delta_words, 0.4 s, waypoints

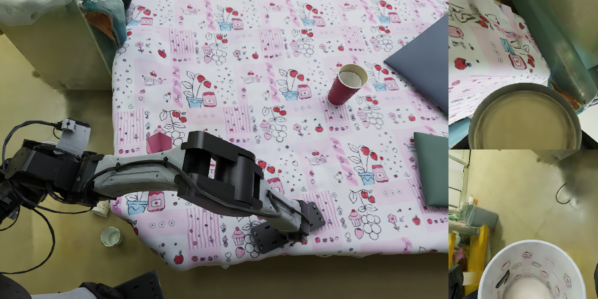R -358 583 245, -63 51 58, 69 71 13, 97. L -386 616 223, 22 47 86, -79 -44 44, 59. Camera 1161, 8 91 41, 100 -8 0

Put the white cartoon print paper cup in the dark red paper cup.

R down 2 near 1 tipaway 0 close 3 L right 0 tipaway 0 close 1
